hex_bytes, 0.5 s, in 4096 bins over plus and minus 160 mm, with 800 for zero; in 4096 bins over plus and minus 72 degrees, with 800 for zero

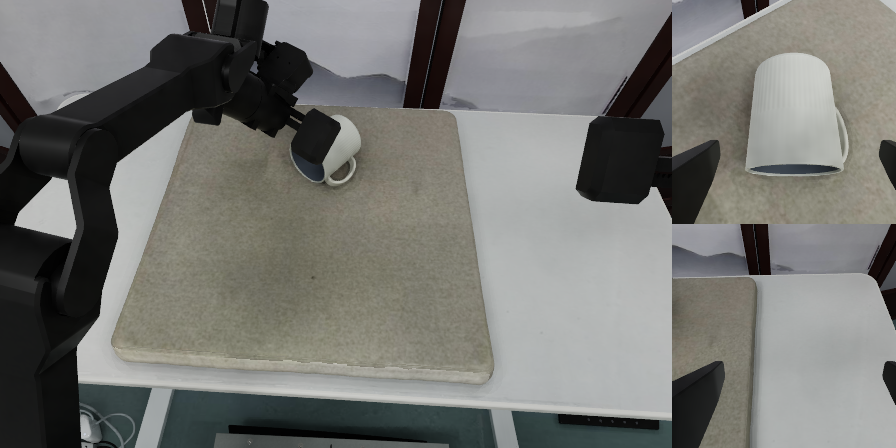R 290 282 279, 8 62 78, 100 -1 -9, 86. L -46 453 502, 44 76 48, 75 -3 -66, 86. Camera 609, 1 81 58, 100 -1 0

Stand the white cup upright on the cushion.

80080080080080080000079D7F79EB7FA813811000
